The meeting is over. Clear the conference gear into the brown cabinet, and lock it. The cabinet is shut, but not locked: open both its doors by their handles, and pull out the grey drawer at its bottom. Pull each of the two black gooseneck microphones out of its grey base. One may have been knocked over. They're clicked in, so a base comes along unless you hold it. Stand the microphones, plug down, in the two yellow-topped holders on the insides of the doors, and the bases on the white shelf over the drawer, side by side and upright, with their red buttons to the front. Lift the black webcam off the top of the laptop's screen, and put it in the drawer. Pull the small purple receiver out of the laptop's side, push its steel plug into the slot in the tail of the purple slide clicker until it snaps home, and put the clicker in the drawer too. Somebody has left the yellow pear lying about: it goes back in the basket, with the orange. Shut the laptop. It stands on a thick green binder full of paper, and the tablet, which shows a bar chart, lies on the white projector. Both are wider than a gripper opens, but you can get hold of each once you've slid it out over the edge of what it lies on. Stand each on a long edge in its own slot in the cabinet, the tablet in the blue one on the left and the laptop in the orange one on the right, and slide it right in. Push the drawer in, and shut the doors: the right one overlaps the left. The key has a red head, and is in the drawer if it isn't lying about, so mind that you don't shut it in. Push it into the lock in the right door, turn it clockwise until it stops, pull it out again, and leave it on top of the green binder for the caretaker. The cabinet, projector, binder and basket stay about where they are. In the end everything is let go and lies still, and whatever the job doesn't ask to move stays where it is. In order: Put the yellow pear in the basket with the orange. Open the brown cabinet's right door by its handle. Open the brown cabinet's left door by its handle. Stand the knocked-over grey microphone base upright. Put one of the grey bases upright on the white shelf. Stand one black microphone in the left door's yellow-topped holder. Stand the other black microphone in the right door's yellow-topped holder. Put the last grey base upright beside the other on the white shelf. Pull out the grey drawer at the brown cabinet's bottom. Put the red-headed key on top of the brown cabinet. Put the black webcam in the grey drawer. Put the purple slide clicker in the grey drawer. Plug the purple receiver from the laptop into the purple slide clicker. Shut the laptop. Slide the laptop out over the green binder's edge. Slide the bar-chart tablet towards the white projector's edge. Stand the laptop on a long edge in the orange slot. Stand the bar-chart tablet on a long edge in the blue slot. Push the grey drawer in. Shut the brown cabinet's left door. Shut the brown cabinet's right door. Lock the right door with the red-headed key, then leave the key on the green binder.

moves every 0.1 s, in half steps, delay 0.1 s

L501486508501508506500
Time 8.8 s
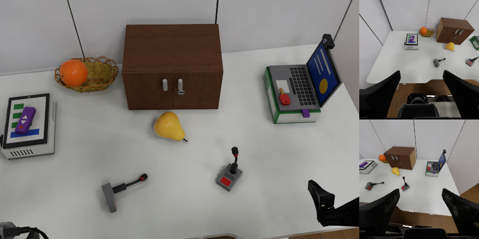C555 R570651324480549585597502522100 L426654297491556583599495514100

L503474517504516515500
L509446546489538531500
L514420573473558540500
L525414607470572550500
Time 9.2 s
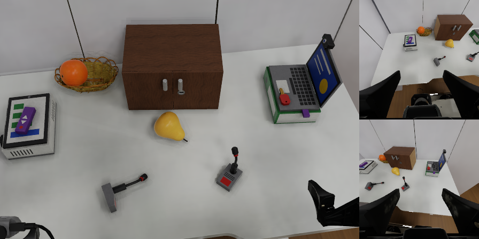C555 R570651324480549585597502522100 L427650300496560580600504502100

L534420629473580554500
L545444645477582555500
L557462651480584549500
L569488651484580546500
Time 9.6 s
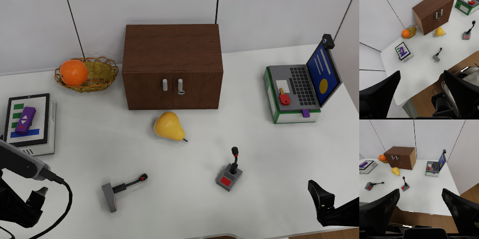C555 R570651324480549585597502522100 L431639319509574566586528456100

L575504648487578542500
L591524638488576537500
L594536633490574537500
L598554621491570533500
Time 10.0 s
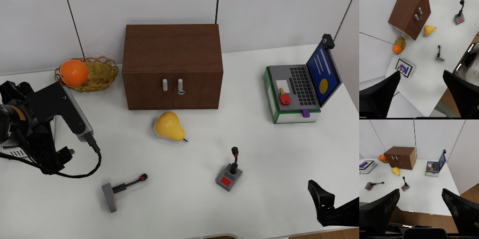C555 R570651324480549585597502522100 L442641343517585551550537422100

L601562614493570531500
L605574600493566529500
L607584592494566527500
L609594578494564525500
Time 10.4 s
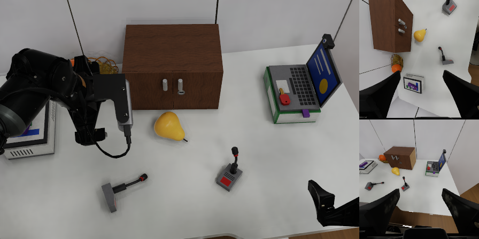C555 R570651324480549585597502522100 L460655363518592535504535406100

L608602568494564523500
L606610556495562521500
L606614548495562521500
L604620535495560519500
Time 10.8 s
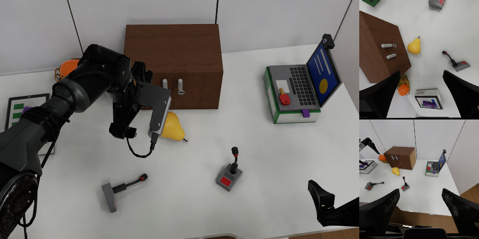C555 R570651324480549585597502522100 L474672372517596524472528408100

L601624525495560519500
L593622513495556517500
L586620506495554515500
L567592501498542512500
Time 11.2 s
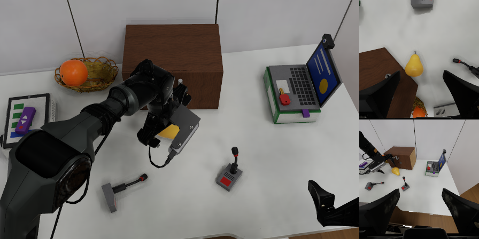C555 R570651324480549585597502522100 L491696376512598513438518424100

L549568500499532508500
L528532501502518502500
L515508505502508500500
L509498506
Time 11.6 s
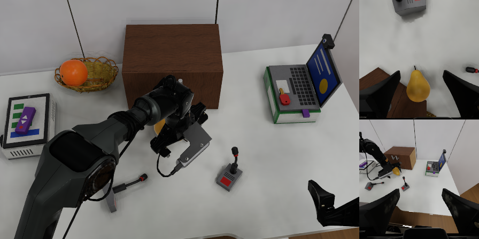C555 R570651324480549585597502522100 L496705376510599510428514432100

L508496503
L506498501
L506500501
L506500499
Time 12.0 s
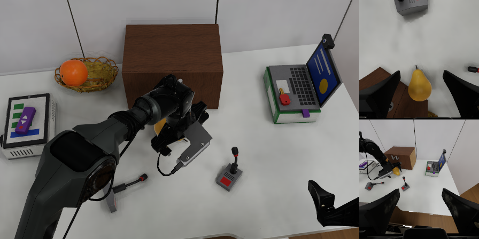C555 R570651324480549585597502522100 L497705377511599511428515432100

hold
hold
hold
hold
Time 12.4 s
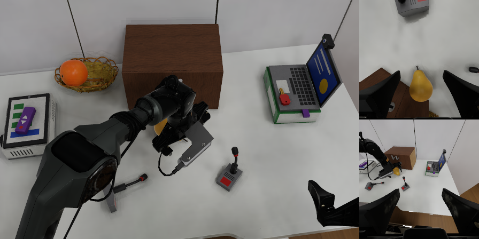C555 R570651324480549585597502522100 L497705377511599511428515433100

hold
L495502505
L490502511
L480508523
L468512535
L461516542
L458518544
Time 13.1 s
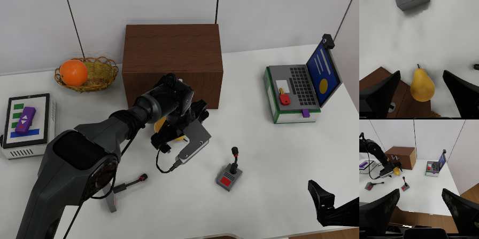C555 R570651324480549585597502522100 L495706381511599512426516434100

L463518539
L468518533
L469518529
L471518528
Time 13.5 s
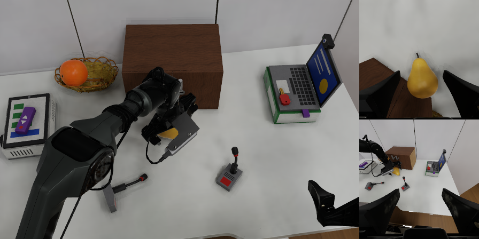C555 R570651324480549585597502522100 L489709387510599512427516434100

L476514520
L483510516
L489506506
L494502501
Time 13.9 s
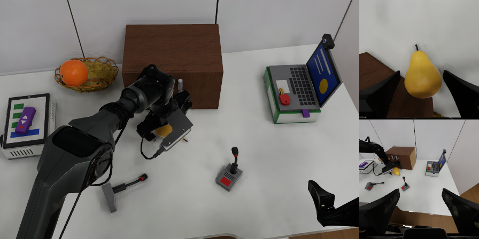C555 R570651324480549585597502522100 L486711391510599512427516434100

L496502497
L496500497
L496500497
L496500497
L496500497
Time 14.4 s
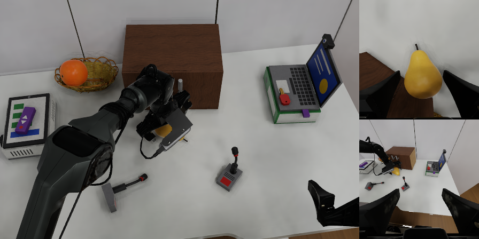C555 R570651324480549585597502522100 L486712391511599512427516434100

hold
hold
hold
hold
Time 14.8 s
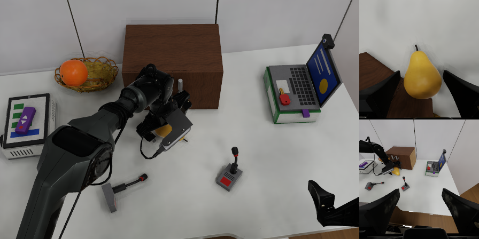C555 R570651324480549585597502522100 L486712390511599511427516433100

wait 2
R499484508496500501460 L500500500502500500461
R497470516492498501460 L500500500502500500461
R489440543481498503460 L500500500500500500476
R483418568475498502468 L500498502500500500492
